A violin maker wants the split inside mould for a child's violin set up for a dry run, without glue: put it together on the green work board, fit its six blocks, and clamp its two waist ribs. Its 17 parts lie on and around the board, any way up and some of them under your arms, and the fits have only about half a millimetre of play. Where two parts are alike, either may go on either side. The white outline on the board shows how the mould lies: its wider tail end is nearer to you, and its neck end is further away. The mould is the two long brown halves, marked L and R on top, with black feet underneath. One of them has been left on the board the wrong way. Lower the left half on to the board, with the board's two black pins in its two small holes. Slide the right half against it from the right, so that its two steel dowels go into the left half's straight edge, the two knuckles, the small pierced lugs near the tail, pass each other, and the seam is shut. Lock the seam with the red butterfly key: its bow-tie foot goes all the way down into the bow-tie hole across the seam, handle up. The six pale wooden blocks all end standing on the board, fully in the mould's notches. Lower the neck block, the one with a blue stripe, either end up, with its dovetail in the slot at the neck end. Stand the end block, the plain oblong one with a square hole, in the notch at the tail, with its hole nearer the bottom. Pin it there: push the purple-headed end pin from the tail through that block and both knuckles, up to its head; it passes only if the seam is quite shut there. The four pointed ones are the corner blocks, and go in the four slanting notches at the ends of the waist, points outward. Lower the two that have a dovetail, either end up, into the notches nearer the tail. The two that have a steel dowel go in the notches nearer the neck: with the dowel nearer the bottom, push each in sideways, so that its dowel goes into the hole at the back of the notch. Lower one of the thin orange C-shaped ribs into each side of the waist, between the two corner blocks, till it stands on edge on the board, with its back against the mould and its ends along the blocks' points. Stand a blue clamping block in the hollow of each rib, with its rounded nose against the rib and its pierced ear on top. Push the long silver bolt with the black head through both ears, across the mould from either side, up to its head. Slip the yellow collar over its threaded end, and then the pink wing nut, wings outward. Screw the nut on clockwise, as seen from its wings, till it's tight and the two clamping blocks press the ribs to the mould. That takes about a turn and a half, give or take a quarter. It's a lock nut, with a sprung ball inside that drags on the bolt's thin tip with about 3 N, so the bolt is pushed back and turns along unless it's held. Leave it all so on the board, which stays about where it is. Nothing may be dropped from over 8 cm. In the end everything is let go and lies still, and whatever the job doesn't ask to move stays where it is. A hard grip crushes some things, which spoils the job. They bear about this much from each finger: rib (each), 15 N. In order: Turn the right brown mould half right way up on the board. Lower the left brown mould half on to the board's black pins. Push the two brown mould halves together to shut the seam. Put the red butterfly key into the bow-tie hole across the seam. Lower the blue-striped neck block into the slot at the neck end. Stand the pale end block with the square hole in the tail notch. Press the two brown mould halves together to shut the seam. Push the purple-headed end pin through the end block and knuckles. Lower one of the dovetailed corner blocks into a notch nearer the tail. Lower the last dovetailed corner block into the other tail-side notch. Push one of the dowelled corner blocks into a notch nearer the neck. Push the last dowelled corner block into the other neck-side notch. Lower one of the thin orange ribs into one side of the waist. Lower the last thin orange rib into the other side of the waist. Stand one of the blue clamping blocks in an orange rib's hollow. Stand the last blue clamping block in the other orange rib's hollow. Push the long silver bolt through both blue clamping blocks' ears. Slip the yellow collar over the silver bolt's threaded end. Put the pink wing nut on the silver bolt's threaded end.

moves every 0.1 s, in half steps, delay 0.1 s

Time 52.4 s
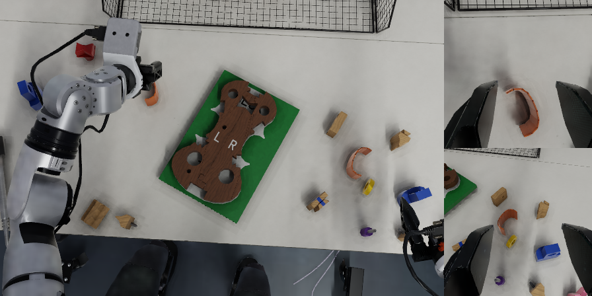C577 R568666273488550586599501514059e555617200 L465689333520579558598488482048e435654270

L411498525514488507500
L442500517512492506500
L442498514512492506500
L437498511510492508500
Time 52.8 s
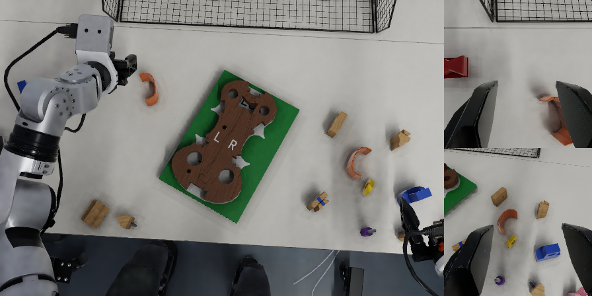C577 R568666273488550586599501514059e555617200 L453689336515575564599491487048e430653268

L427496511511490510500
L443496509510492508500
L450498505508494506500
L456498504508494506500
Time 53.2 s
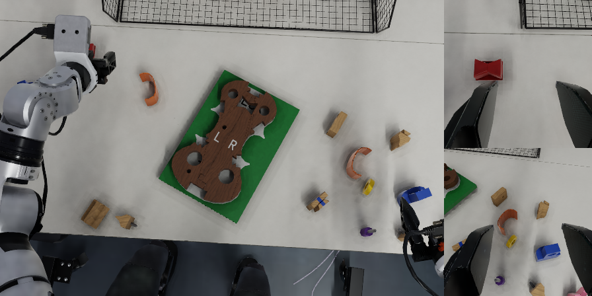C577 R568666273488550586599501514059e555617200 L444689338509573568599495491048e426653267

L460498503505494505500
L467500501503496505500
L468498503503496505500
L467500501503496505500
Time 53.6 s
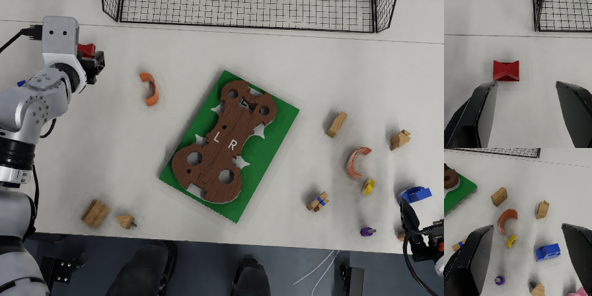C577 R568666273488550586599501514059e555617200 L439688338507571570600497493048e424653265

L467502499503494505500
L469502499503494505500
L476498502503496503500
L480498503
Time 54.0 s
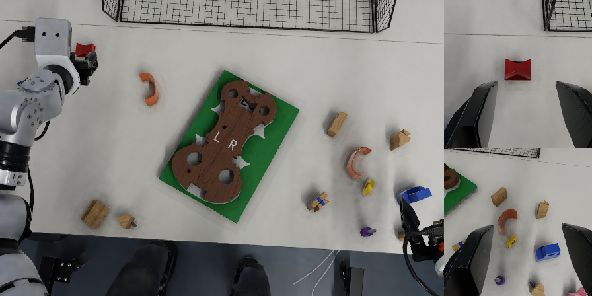C577 R568666273488550586599501514059e555617200 L436688338505570571600499494048e423653264

L482500502
L484500502
L484500502
L486500501
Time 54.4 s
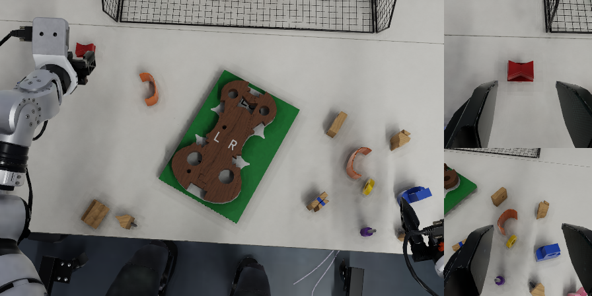C577 R568666273488550586599501514059e555617200 L436688338506570571600498494048e422653264

L486500501
L490498500
L492500500
L496500499
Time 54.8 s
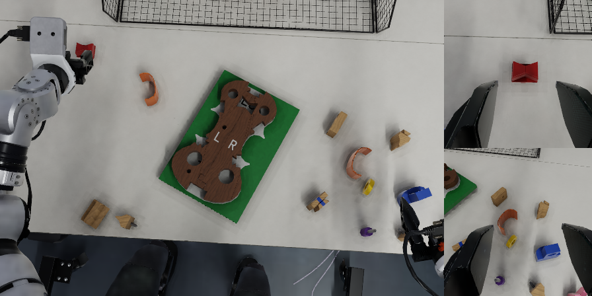C577 R568666273488550586599501514059e555617200 L434688338504570571600499495048e422653264

hold
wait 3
L504516507
L505530513
L505538519
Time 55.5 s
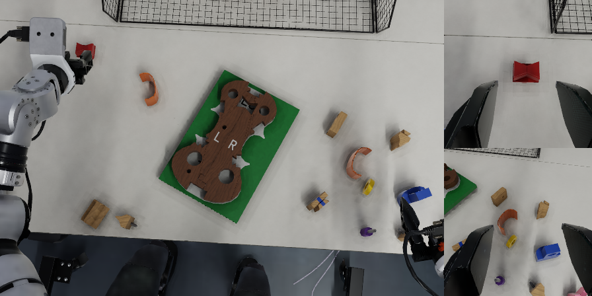C577 R568666273488550586599501514059e555617200 L434690339504570571600499495048e423653265

L505534519
L502526516
L499524513
L500520510
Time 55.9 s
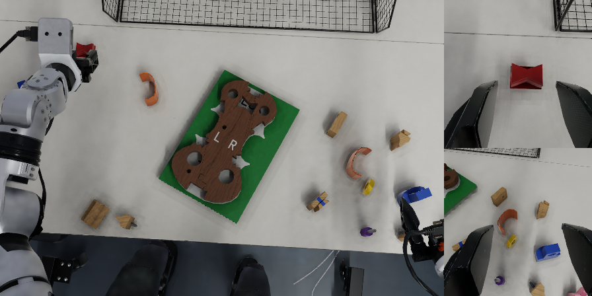C577 R568666273488550586599501514059e555617200 L435695342504570571600499496048e427654267

L502518510
L502514510
L504514509
L502514510
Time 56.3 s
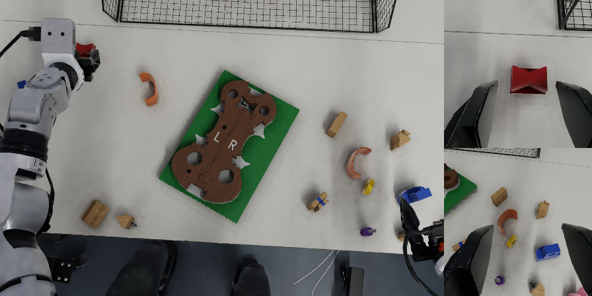C577 R568666273488550586599501514059e555617200 L435698343504570571600499496048e430654268

L502512508
L501508504499502502470
L502504501499502502470
L504502501499502502482
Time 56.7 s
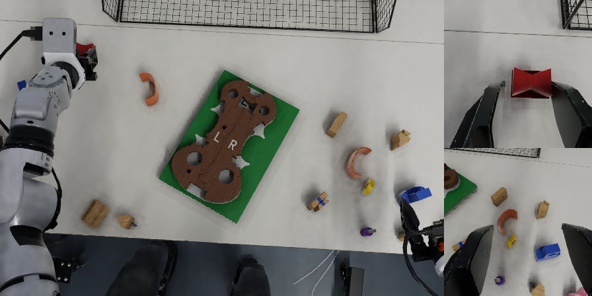C577 R568666273488550586599501514059e555617200 L435699344504570571600499496029e432654269

L504500501500504502489
L506500501500504502489
L504500501500502502489
hold
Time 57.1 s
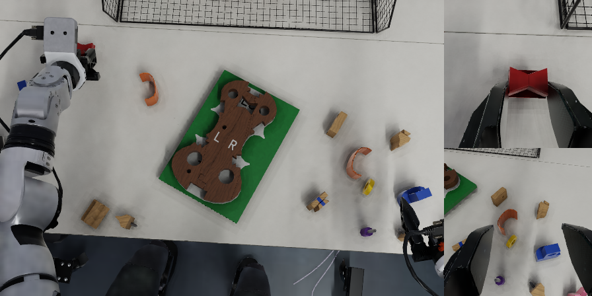C577 R568666273488550586599501514059e555617200 L435699344504570571600499495029e433653270

hold
hold
hold
R513518501492500485470 L502484500
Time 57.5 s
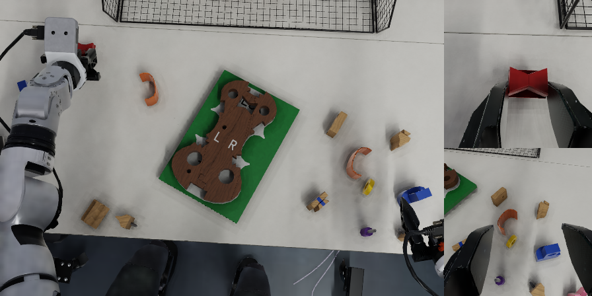C577 R568666273488550586599501514059e555618200 L435699344504570571600499495029e432653269

R525538502485498471470 L503468497
R538548504482496457482 L520452489503506493490
R542546503481494455500 L532448480507510486490
R544536504485494454500 L556452466512520479490
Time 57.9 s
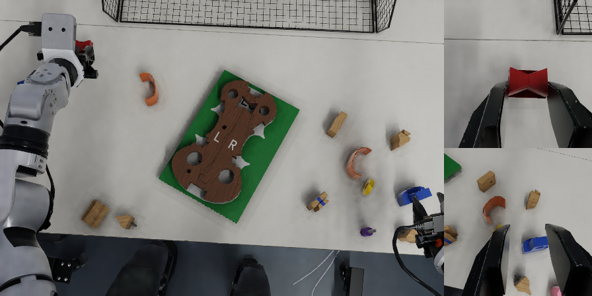C577 R573673273496559581597484516031e557620202 L436694342505570571600500493029e428654267

R545530506485494454500 L573452460518526473490
R532520505490496467500 L561460471515522476490
R532516505492496467500 L562456473519520475490
R535512508494496464500 L561456469518520473490
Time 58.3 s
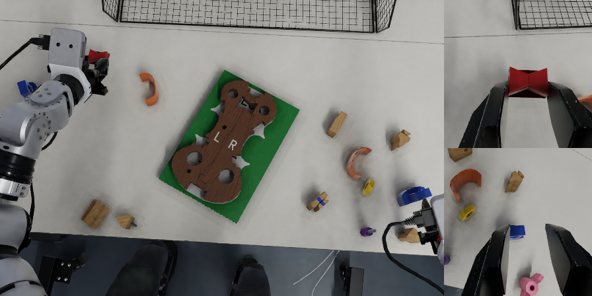C577 R579677274507564577591465521031e558622205 L446690336523563574597490479029e421658261

R528510508493496469500 L550462470515518476490
R531506511494496466500 L555454471519520475490
R534502515496494464500 L558456466518522473490
R528500516497494468500 L549462470517518477490
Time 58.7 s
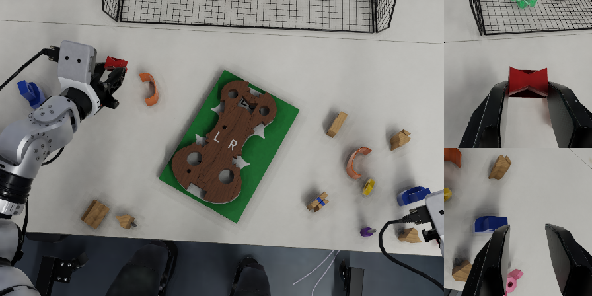C577 R584680275517565574582449525031e559624206 L455687329539554575592480466029e417660256

R530494516499494467500 L549458470517518477490
R526492516499494467500 L546462469515516478490
R527492518499492467500 L548464468515518478490
R518492514501496477500 L530470481510512483490
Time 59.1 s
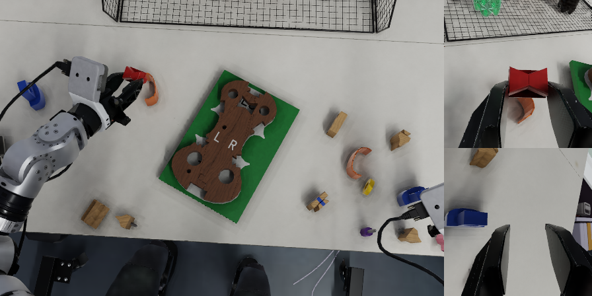C577 R588680277525562574571436529031e560626208 L464682323552543574585473455029e416663252

R515490513502496481500 L522474487509508486490
R511488512502496483500 L517480486507506488490
R509488514502494483500 L519480485509508488490
R509488514503496485500 L516480488508506490490
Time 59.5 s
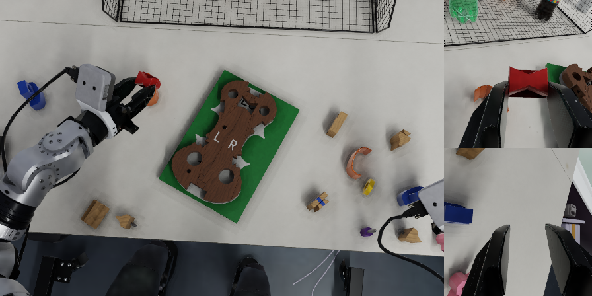C577 R590679278530560574564430531030e560627209 L468680320559537572580470449029e415664251

R509490512501496487500 L510482491508504492490
R509490510502498489500 L508484492506504492490
R507490511502498489500 L508486492506504492490
R505490513504496489500 L508486492506504492490
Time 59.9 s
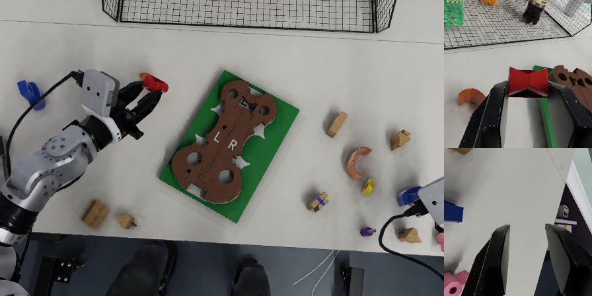C577 R591679279532559574560427532030e560627210 L471678318563532570577468445029e416665250

R505490513504496489500 L506488492504504493490
R504490509503498493500 L501490496
R502490508 L498492499
R499492506 L496492501
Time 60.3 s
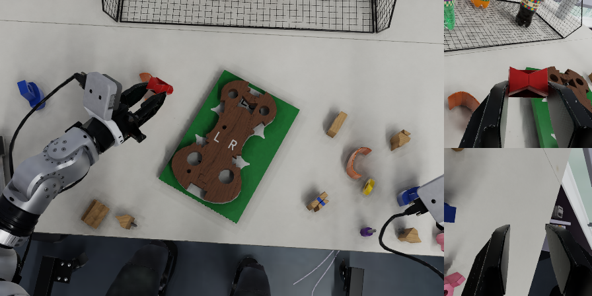C577 R592679280533557575557425532030e560628210 L472678317565530569575467443029e416666249

R499492506 L496492501
R499492506 L494494501
R499492506 L494494501
R499494504 L496494501
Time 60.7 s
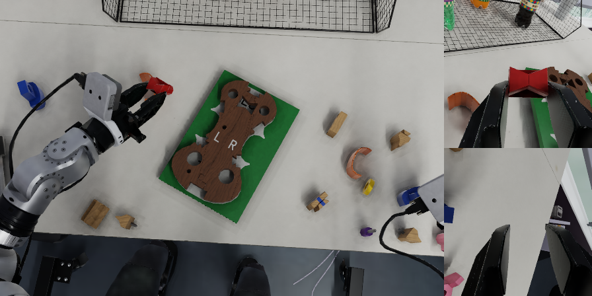C577 R592678280534557575557424532030e560628211 L472677317565530570576467443029e415666249

R499496502 L498494500
R500498502
hold
R509494510501496485500 L523492482506508492490
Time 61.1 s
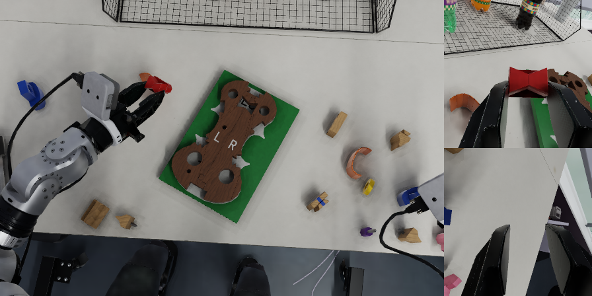C577 R592678281534556575557424532030e560628211 L472677317565529570576467443029e416666248

R515488519501492471500 L547482464512518483490
R517486519501492471500 L547480464512518483490
R519482520503492469500 L551478462515520484490
R518480525504492466500 L557478456514524482490
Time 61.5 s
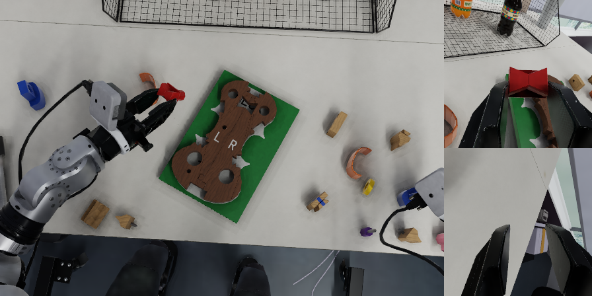C577 R594676284538550578543416533030e561629212 L478673312573518566567464435029e417669247

R513484522503492470500 L551482462513520485490
R513480520503492469500 L552482459515522484490
R512476524502490465500 L557480454516524482490
R507480521501492471500 L550484458513520485490
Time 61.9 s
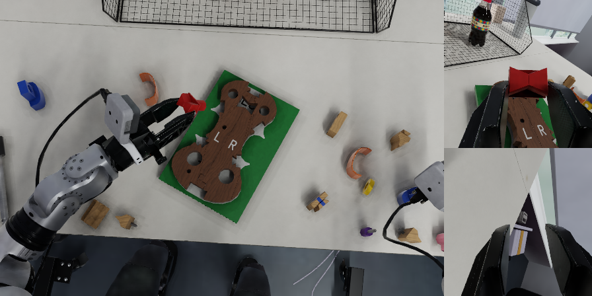C577 R596672288541542581527410533030e561631214 L486670306581505558556463425029e419671246

R505476523505490468500 L552484457513520485490
R504470528506488464500 L557482452514524482490
R496464536508484457500 L545488463509520488490
R494462536508482455500 L522496480505510495490
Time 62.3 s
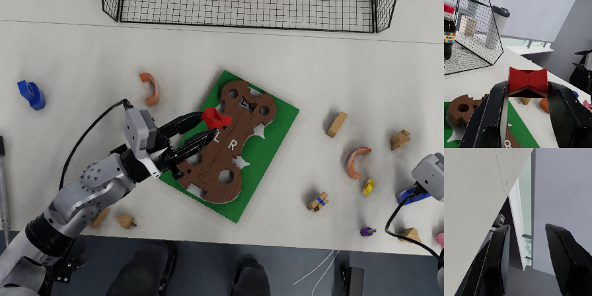C577 R595667294541529586503405530030e561632217 L495666299588490547541464416029e423675245

R488462536508482455500 L508502492
R484460537510480455500 L507502494
R476458538510480457500 L507504494
R472460537510480457500 L507504494
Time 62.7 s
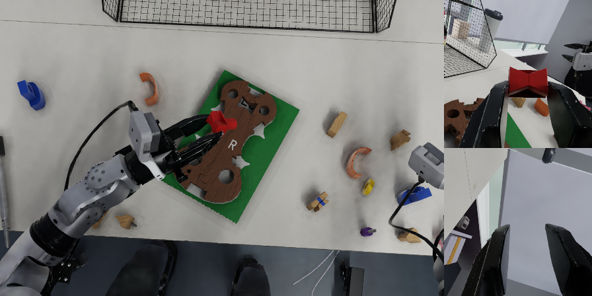C577 R593661300537515592479405524030e561634220 L496665298588489546540465415029e423675245

R467460536510478457500 L505502495
R463460533510478457500 L503502497
R456462533511476458500
R452464532513476460500
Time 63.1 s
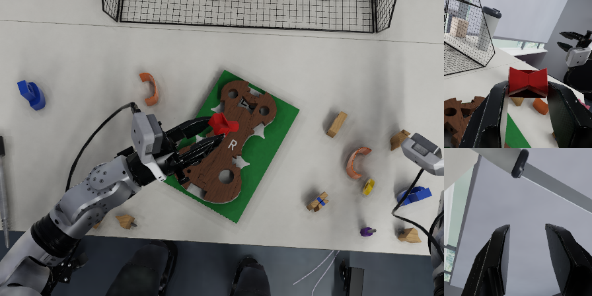C577 R586653308525499597451414512030e560635224 L496666298589490545539465415029e424675245

R448466531513474460500
R445466527513474460500
R442468524511474460500
R438472523511474460500
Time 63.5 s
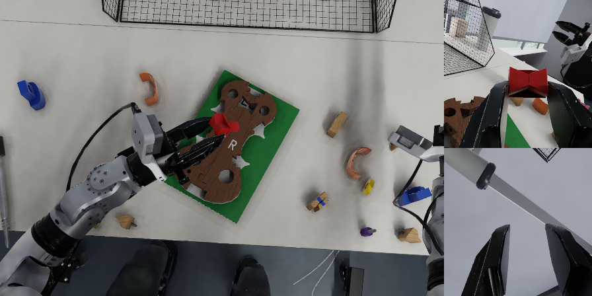C577 R577648312510489599434425498030e559636227 L496666298589490545539465415029e424675245

R435476521511472460500
R432478518512472462500
R429482514512470462500
R427484513512470462500
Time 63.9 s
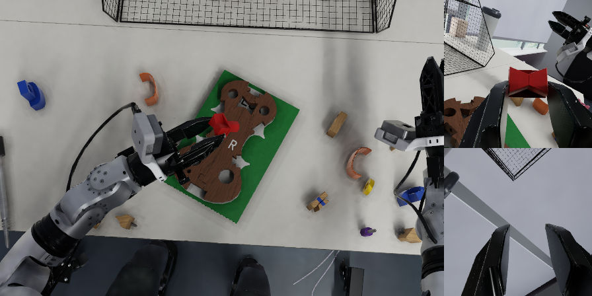C577 R565643316487481597420444478030e558637231 L496666298589490545539465415029e424675245

R426488509512470462500
R428490507512470462500
R425496503510468465500
R424498501510468465500
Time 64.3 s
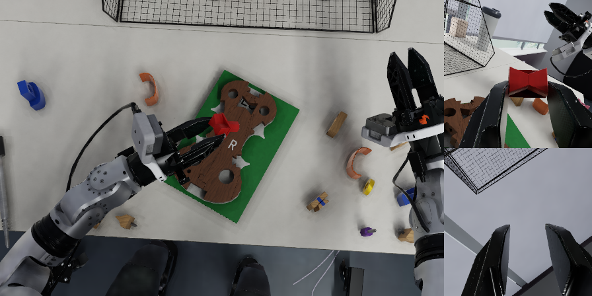C577 R553642317468479592416461462030e557637233 L496666298589490545539465415029e424675245

R425502497510468465500
R427504494510468465500
R428508490510468465500
R427512488508466465500
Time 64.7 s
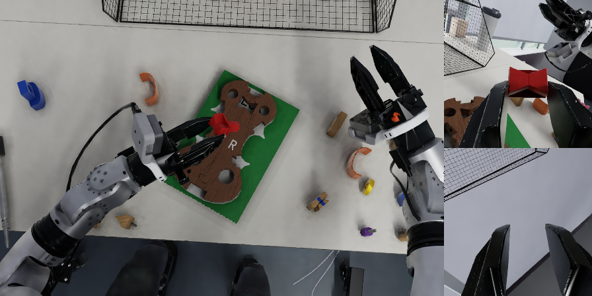C577 R541642316447483583419481444030e555637237 L496666298589490545539465415029e424675245

R431516485508466465500
R432518483508466465500
R436522480508466465500
R437524478506466466500
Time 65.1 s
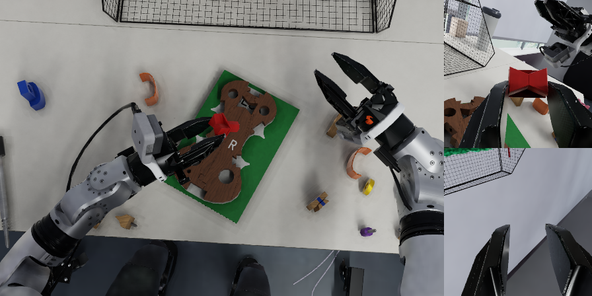C577 R529645314429492569430499428030e553637240 L496666298589490545539465415029e424675245

R441528477506466466500
R445530474506466466500
R447532473506466466500
R452532472504466464500
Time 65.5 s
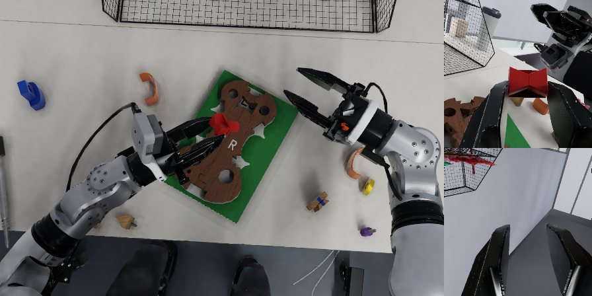C577 R518651309414507551451516415030e551637243 L496666298589490545539465415029e424675245

R456536471504466464500
R462538470504466466500e489502513
R477526479503478477500e494504508
R481520482504480481500
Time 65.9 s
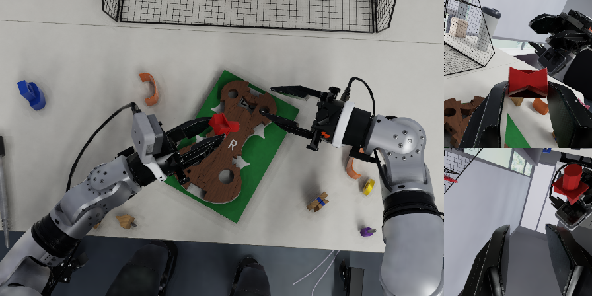C577 R511657304409523534472526408030e549637246 L496666298589490545539465415029e424675245

R483520481502480481500
R481524482501480479500
R487514487501486485500
R489512488501488487500
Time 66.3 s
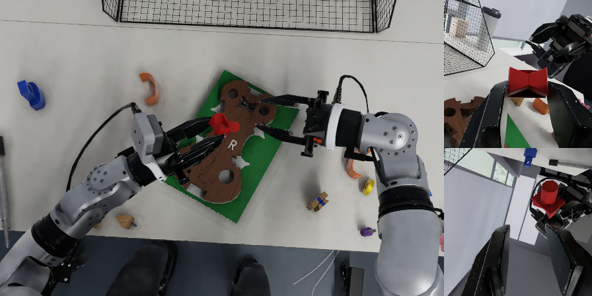C577 R509661301409532525484529406030e548637247 L496666298589490545539465415029e424675245

R491510490500488490500
R489512488501488487500
R491510490501488487500
R491510490502488489500
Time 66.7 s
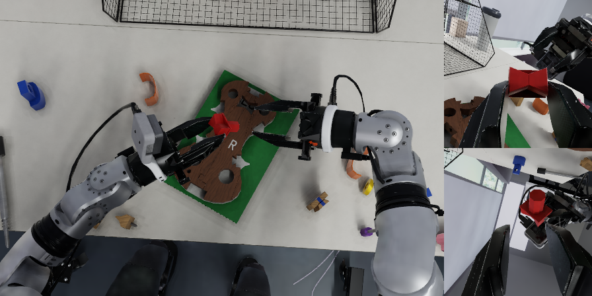C577 R508663299410537520491529405030e547637247 L496666298589490545539465415029e424675245

R491510490502488489500
R494506493502492491500
R497502497501496496500
R496498499
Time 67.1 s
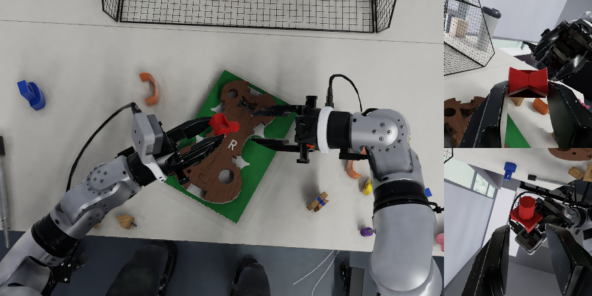C577 R507665297411542516497530405030e546636248 L496666298589490545539465415029e424675245

R496498501
R496498501
R496498501
hold
R498496500
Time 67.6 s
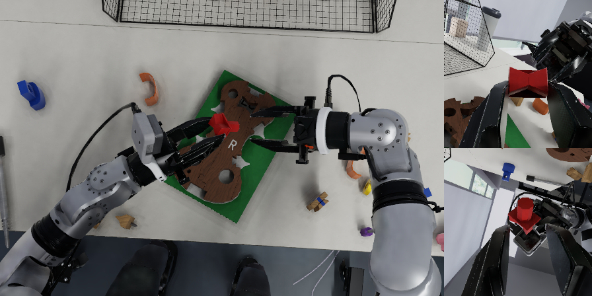C577 R507665297411543515498530405030e546636248 L496666298589490545539465415029e424675245

R498496500
hold
hold
hold
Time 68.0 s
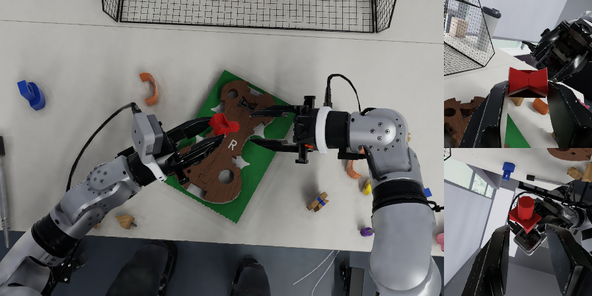C577 R507665297411542515498530405030e546637248 L496666298589490545539465415029e424675245

R486506503497500505500
R475512506494500510500
R475512506494500510500
R481512506496502507500
R483510506
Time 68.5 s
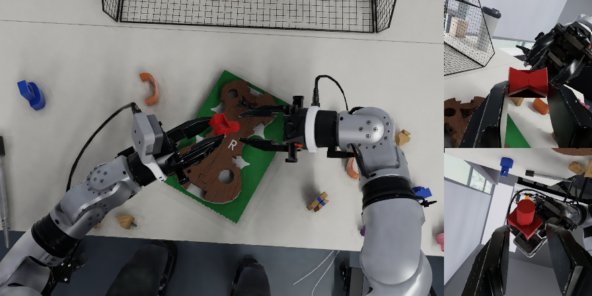C577 R502666298409539513498528404030e544638250 L496666298589490545539465415029e424675245

R483512506
R484512504
R490512500
R492514500
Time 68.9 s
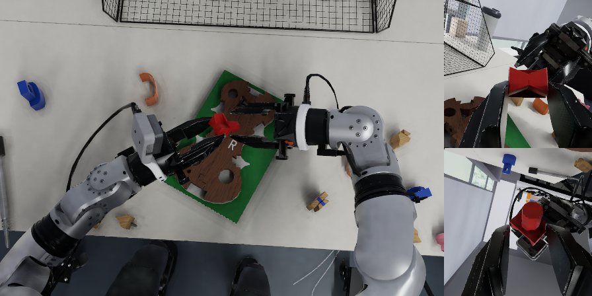C577 R500666299408537515496528404030e543639251 L496666298589490545539465415029e424675245

R487514499e491494506
R485516499e492492508
R492510500498500499476
R498506500498502500476
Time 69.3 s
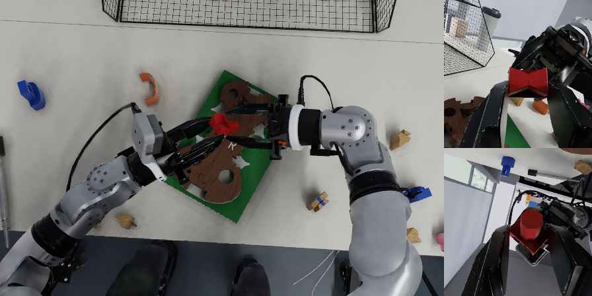C577 R497668299409538514497527404020e542638251 L496666298589490545539465415029e424675245

R500502500500502500487
R500502500500502500492
R500502500500500498492
R502502500500500498492
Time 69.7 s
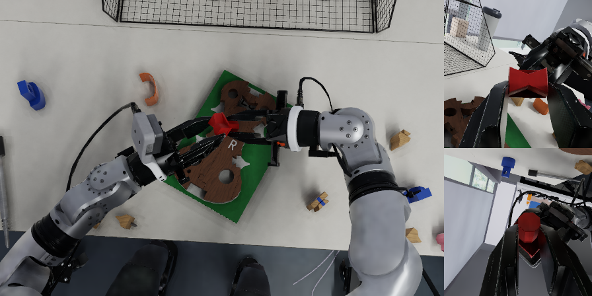C577 R497668299409538514496527404015e542638251 L496666298588490546540465415029e424675245

hold
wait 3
L500500500500500500514
L500498500500500500513
L500498500500500500510
